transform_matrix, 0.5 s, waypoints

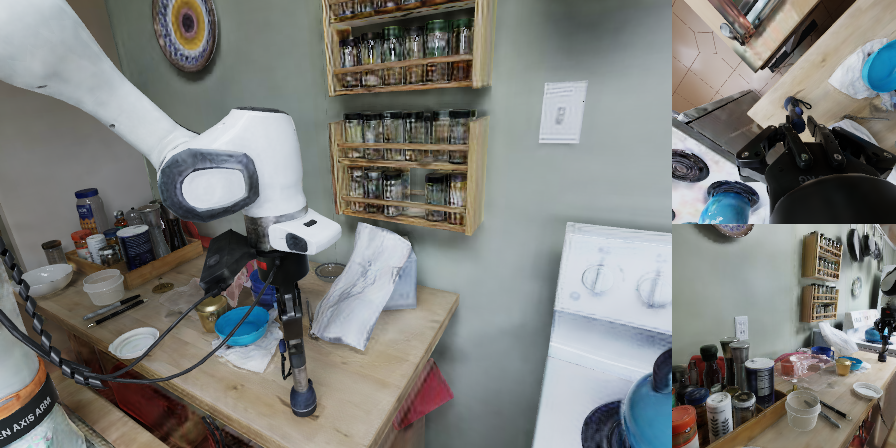R 291 -284 138, 0 0 -100, 71 71 0, 35. Camera -68 -632 508, 77 54 -35, 55 -83 -8
matrix: -0.707 0.707 0.003 0.291 0.707 0.707 -0.004 -0.284 -0.005 -0.001 -1.000 0.138; gripper: 0.035

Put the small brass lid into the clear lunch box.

matrix: -0.709 0.706 -0.001 0.292 0.706 0.709 0.001 -0.272 0.002 0.000 -1.000 0.177; gripper: 0.040
